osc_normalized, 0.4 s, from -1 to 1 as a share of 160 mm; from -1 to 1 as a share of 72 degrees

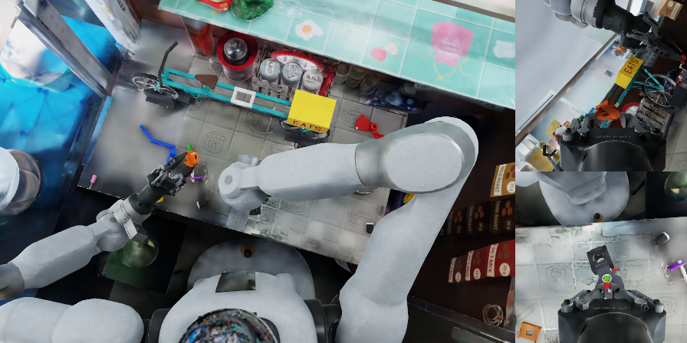R 293 -39 125, 9 -4 -100, 39 92 0, 11. L 381 117 182, 57 -78 26, -27 -48 -84, 43. Camera 160 -41 1182, 17 -1 -98, -6 -100 0

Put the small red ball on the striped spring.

[-0.005, 0.005, -0.014, 0.001, 0.002, -0.001, 1.00, 0.000, 0.000, 0.000, 0.000, 0.000, 0.000, 0.42]
